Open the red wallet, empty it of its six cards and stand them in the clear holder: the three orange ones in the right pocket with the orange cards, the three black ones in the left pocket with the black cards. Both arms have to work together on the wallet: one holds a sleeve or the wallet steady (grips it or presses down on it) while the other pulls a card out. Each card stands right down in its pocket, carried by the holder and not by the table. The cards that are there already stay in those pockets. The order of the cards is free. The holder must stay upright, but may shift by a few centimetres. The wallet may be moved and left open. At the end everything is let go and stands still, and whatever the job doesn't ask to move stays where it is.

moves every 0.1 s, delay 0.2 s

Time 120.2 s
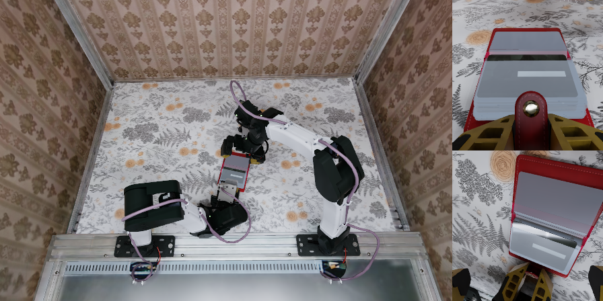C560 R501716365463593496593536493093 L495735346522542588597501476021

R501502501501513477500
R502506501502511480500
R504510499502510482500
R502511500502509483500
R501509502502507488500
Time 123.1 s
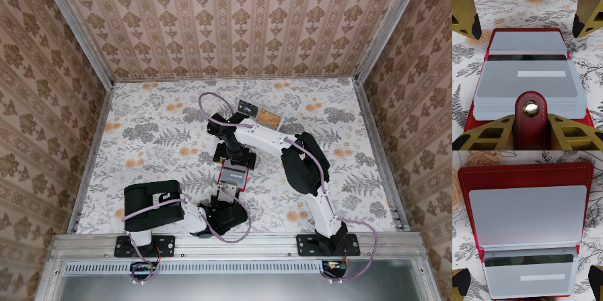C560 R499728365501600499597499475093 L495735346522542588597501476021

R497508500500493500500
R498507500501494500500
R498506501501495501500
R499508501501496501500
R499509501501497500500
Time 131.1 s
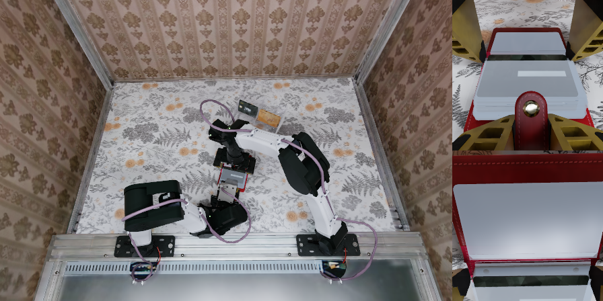C560 R499735364498600499597502476094 L495735346522542588597501476021

R501498503
R501498503
R501498503
R501498503
R501498503
R501498503
R500498503
R497498503
R497499503
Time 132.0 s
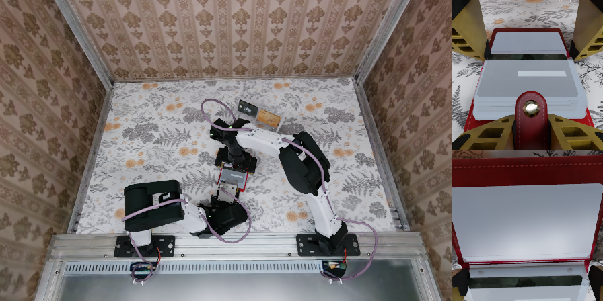C560 R500735364498600498597501476094 L495735346522542588597501476021

R497499503
R497499503
R497499503
R497499503
R498499502
R498500502
R498500502
R498500502
R498500502
R498500502
R498500502
R498500502
R498500502
R498500502502500501495
R497500502502500501495
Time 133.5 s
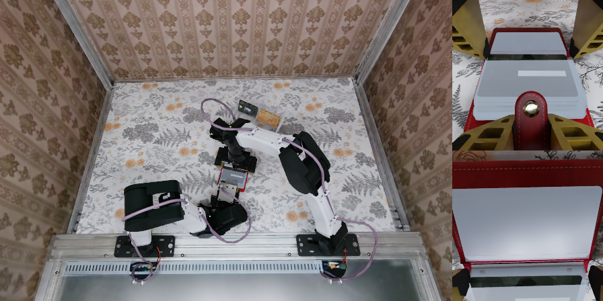C560 R500734364499600498597501476094 L495735346522542588597501476021

R498500501501500501490
R498500501501500500490
R498500500501500500490
R500501499500500500490
R501502498500500499492
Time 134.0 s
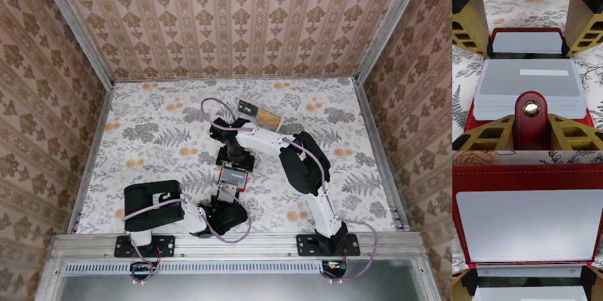C560 R499734365497600499597502476080 L495735346522542588597502476021

R502502497
R502502497
R502502497
R502502497
R502502497
R502502497
R502502497
R502502498
R502502498
R502502498
R501502498
R501502498
R502502499
R502502499
R501502499
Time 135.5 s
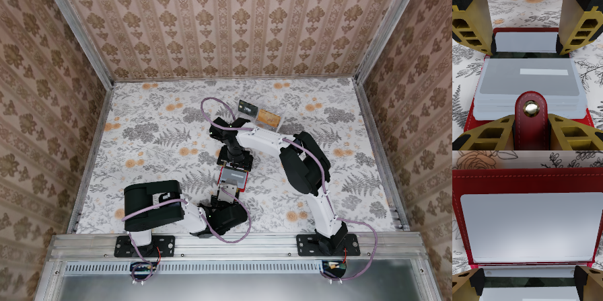C560 R499734365498600500597502476071 L496735346522542588597502475021

R501502498
R501502498
R501495498499501500523
R501487498499501500523
R501481498500501500512
R499475500
R498472501501502501500
R498473501
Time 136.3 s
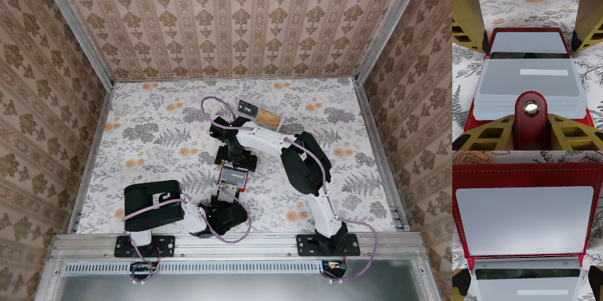C560 R500731364499600499597501476093 L496735346522542588597502475021

R499482500
R500490499
R501500499
R499504500
R498507501
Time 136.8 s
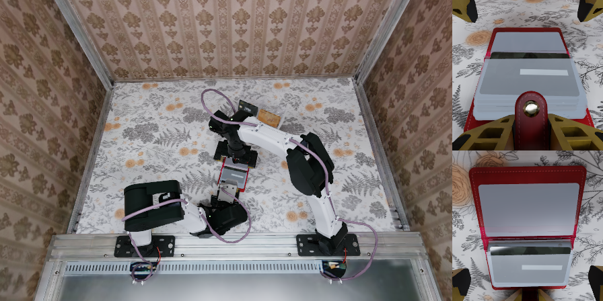C560 R500724365498600500597502476093 L496735346522542588597502475021

R498510501
R498513501
R498515501
R497514502
R496511503
R496509503
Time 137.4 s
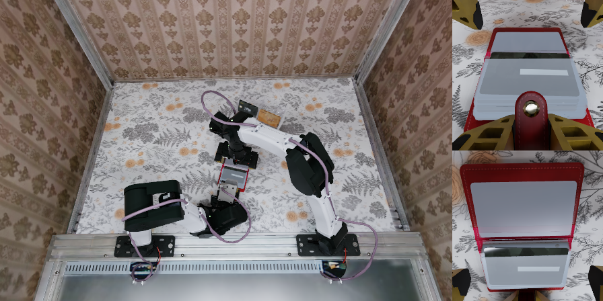C560 R501725364499600499597501476093 L496735346522542588597502475021

R496509503
R497509502
R497509502
R497509502
R497508502
R497508502
R497508502
R497508502
R497508502
R497508501
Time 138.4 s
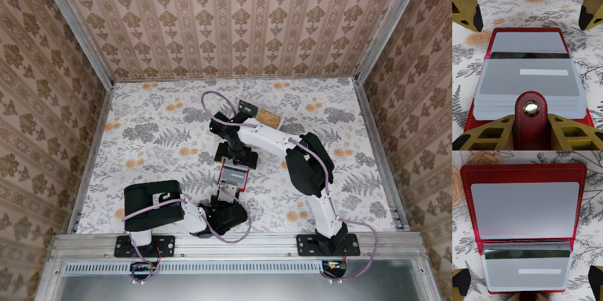C560 R501726364499600500597501476093 L496735346522542588597502475021

R498507501
R499505500
R499505500
R500505499
R500505499
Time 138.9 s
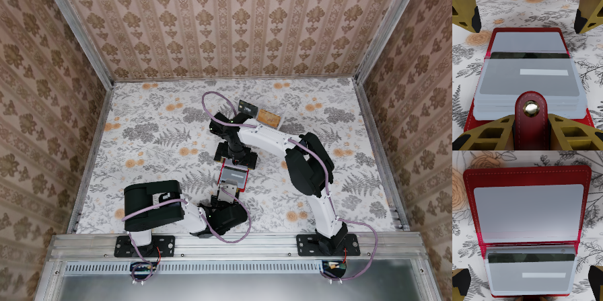C560 R500727365498600501597503475093 L496735346522542588597502475021

R500505499
R500504499
R500504500
R500504499
R500504499
R500504500
R500504500
R500509499499501500500
R500513499499502500500
R501515499
R500512500
R499511501
R498512501
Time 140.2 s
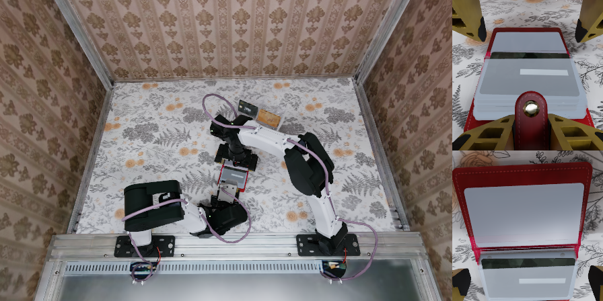C560 R501729364498600500596502474093 L496735346522542588597502475021

R499514500
R499515500
R500514500
R499511500
R500510499
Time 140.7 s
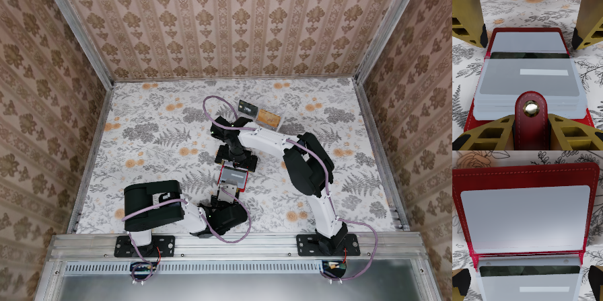C560 R500731365497600501596503473093 L496735346522542588597502475021

R500510499
R501510499
R501510499
R501510499
R501510498
R500510498
R500510498
R501509498
R501509499
R501509498
R501509498
R501509498
R501510499
R501510499
R501509499
R501509498
R501510498
R501510498
R501509498
R500509498
R500509498
R501509498
R501509499
R501509498
R500509498
R500509498
R501509498
R501509499
R501509498
R500509498
R500509498
R501508498
R501508498
R501509498
R501509498
R501509498
R500508498
R500508498
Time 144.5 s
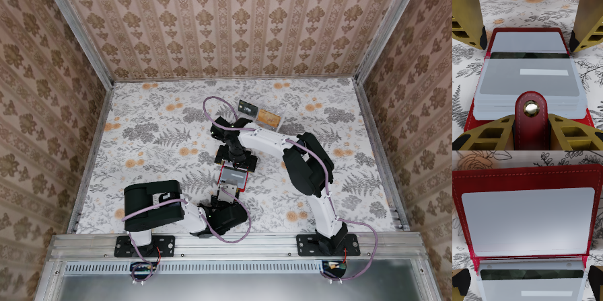C560 R500732365496600502596504473093 L496735346522542588597502475021

R500507499
R500505499
R500505499
R500505499
R500505499
R500505499
R500505499
R500504499
R499502499
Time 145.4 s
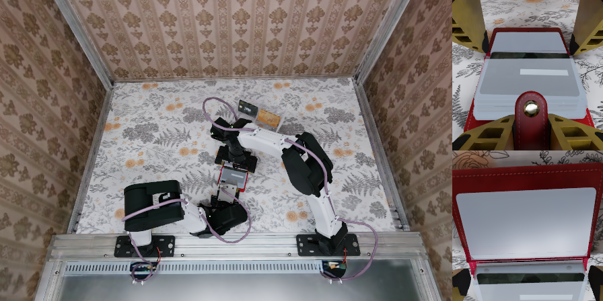C560 R500733365497600501596503473093 L496735346522542588597502475021

hold
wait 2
R499499500500500500495
R499499500500500500495
R499499500500500500490
R500499500500501500490
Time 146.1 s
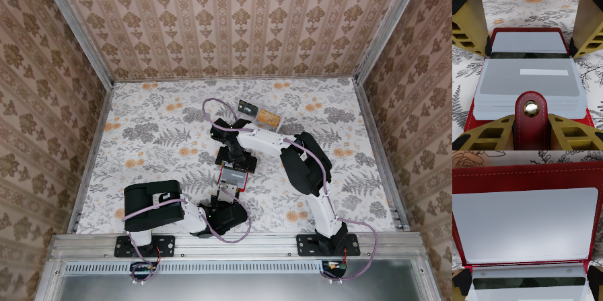C560 R500734364498600500596502473090 L496735346522542588597502475021

R500499500500501500490
R501499500499500500490
R501499500499500500495
R500499500499500500495
R500499499499500500495
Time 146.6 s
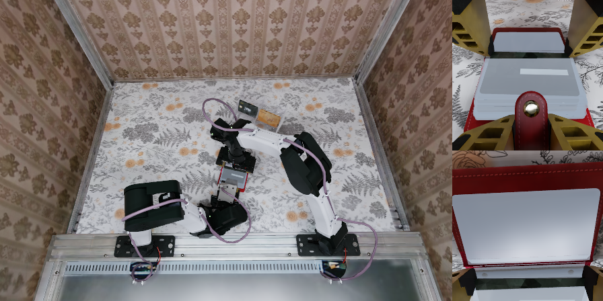C560 R500734365498600500596502473084 L496735346522542588597502475021

R500499499500500500505
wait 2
R501498504
R503498509
R502498508
R503497512
R503497512
R503496513
R503496513
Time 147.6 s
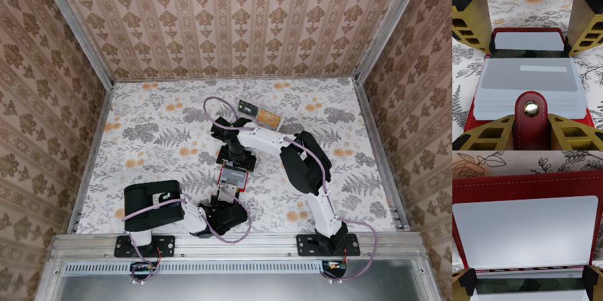C560 R501734366497600500596503472084 L496735346522542588597502475021

R503496512
R504496512
R503496510
R503496507
R502496505
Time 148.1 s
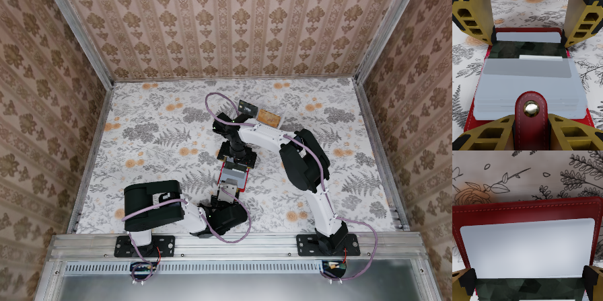C560 R501734370497600500596503471084 L496735346522542588597502475021

R501496504
R501496503
R501496503
R501496503
R502496503
R502496503
R502496503
R502496503
R501496503
R501496503
R501496502
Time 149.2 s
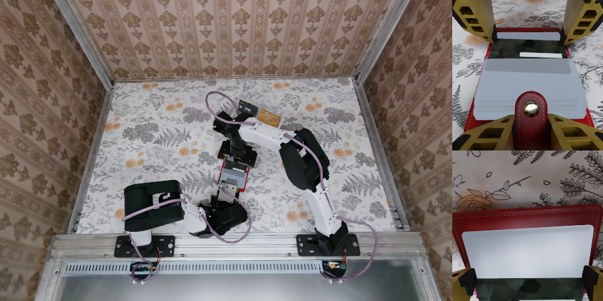C560 R502734371497600500596503472084 L496735346522542588597502475021

R501497502
R501497501
R501497501
R501497501
R501497501
R501497501
R501497501
R501497501
R501498501
hold
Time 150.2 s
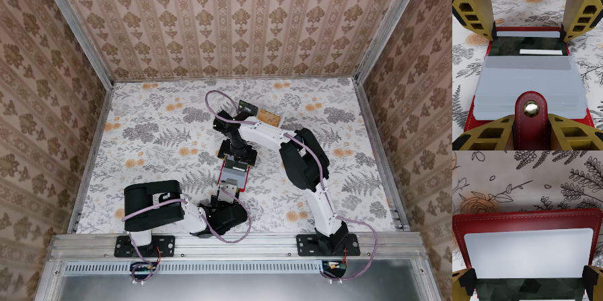C560 R502734371497600500596503473084 L496735346522542588597502475021

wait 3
R502500507
R504499514
R504500513
R504501513
R503501512
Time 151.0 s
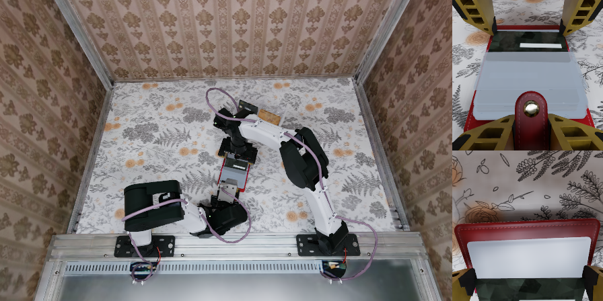C560 R502733374498600500596502473084 L496735346522542588597502475021

R502500513
R502500512
R502499514
R503499517503500500500
R504499519503500500500
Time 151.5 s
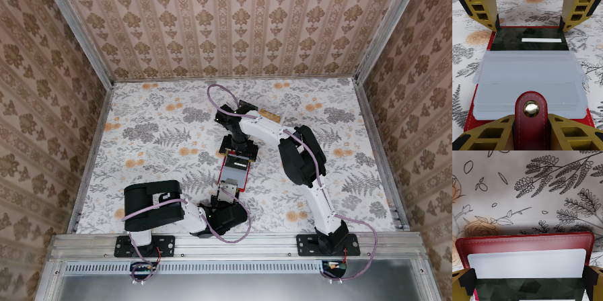C560 R503733376498600497596501473084 L495735346522542588597501476021

R504500521504500500500
R505500523505500501500
R505499521506500501500
R504499520506500501500
R503499516506500500500
